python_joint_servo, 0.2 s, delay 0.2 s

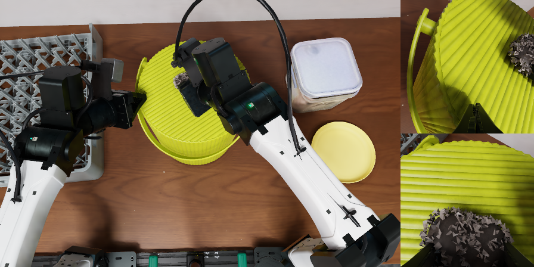R joints 33 94 91 -44 -2 -4, 384 -6 286, 56 40 -72, 59 -80 2, 44. L joints -9 76 66 -32 32 -15, 353 103 282, 55 -62 -56, -35 -78 52, 0. Camera 66 -15 885, 32 -1 -95, -3 -100 0
right.servo_j([0.580, 1.642, 1.595, -0.763, -0.040, -0.066])
right.gripper.move(0.044)
left.servo_j([-0.166, 1.330, 1.158, -0.561, 0.564, -0.254])
left.gripper.move(0.000)

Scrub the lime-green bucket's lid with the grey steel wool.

right.servo_j([0.709, 1.788, 1.748, -0.798, 0.050, 0.049])
right.gripper.move(0.038)
left.servo_j([-0.168, 1.347, 1.163, -0.580, 0.559, -0.254])
